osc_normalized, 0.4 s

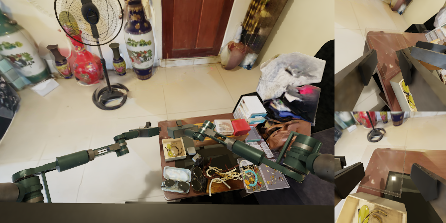R 636 -38 76, 62 36 -70, 33 -93 -18, 76. L 623 72 75, 54 -57 -61, -27 -81 52, 35. Base. Camera 108 0 914, 62 1 -79, 1 -100 0

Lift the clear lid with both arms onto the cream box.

[-0.010, -0.003, -0.080, 0.003, -0.052, -0.004, -0.92, -0.010, -0.018, -0.080, 0.013, 0.019, 0.017, 0.14, 0.000, 0.000, 0.000]
